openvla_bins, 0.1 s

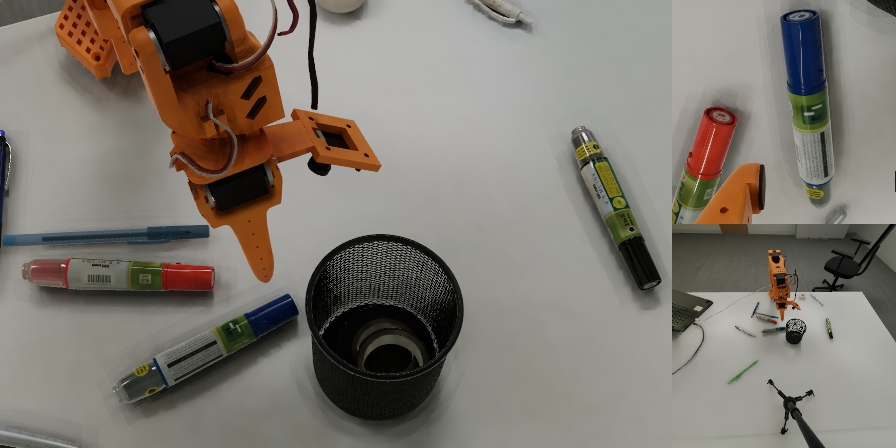R -53 9 551, 12 63 77, 37 69 -62, 33. Camera 581, 0 -46 -89

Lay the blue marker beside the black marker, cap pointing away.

118 139 125 132 112 115 65
